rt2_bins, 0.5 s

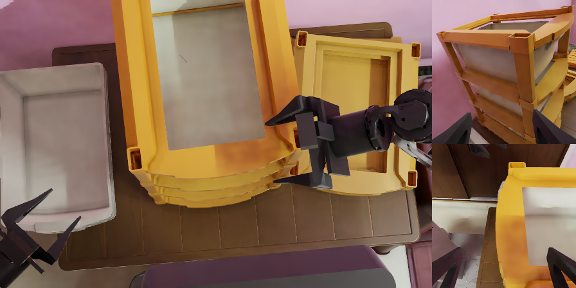R 328 -73 550, -3 84 -54, 100 4 -1, 82. L 284 263 461, 67 -73 -14, -74 -65 -18, 59. Camera 163 32 1482, 19 -2 -98, -9 -100 0

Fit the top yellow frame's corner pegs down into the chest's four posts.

0 123 113 134 128 128 128 20 128 128 128 128 128 128 86
